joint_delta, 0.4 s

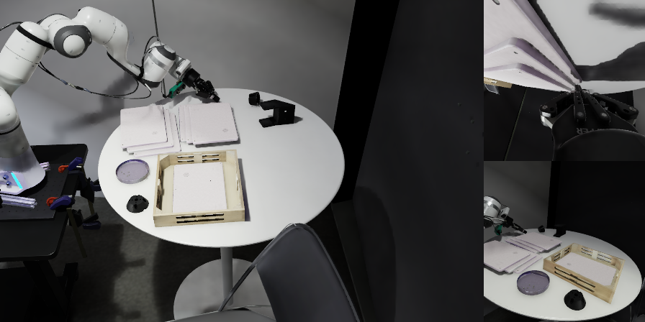R joints 36 45 0 -86 -80 134 109, 721 360 31, 77 -33 -55, 29 94 -15, 2. Camera 828 -1202 1006, 0 76 -65, 100 0 0

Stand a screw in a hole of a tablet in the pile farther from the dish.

R503503495502498503505499
